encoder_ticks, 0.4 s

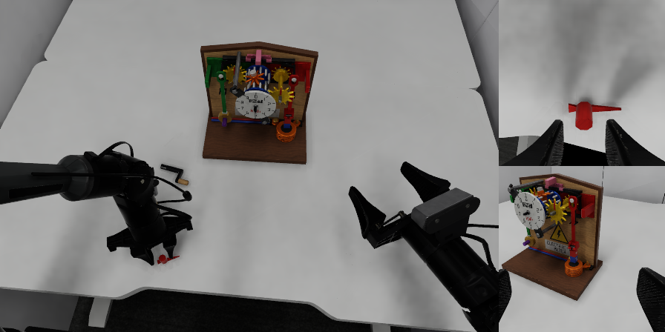R joints -14 70 -10 -55 -58 27, 285 -219 219, 84 51 -17, 52 -85 -1, 90. L joints -30 103 -48 -14 49 -44, 191 144 36, -25 -9 -96, 38 -92 -1, 29. Camera 16 -43 702, 50 5 -87, 10 -99 0
1894,2844,1934,1425,1386,2353,90,1704,3225,1499,1894,2603,1552,29

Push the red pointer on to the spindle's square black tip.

1894,2844,1934,1425,1386,2353,90,1698,3247,1520,1885,2559,1563,29
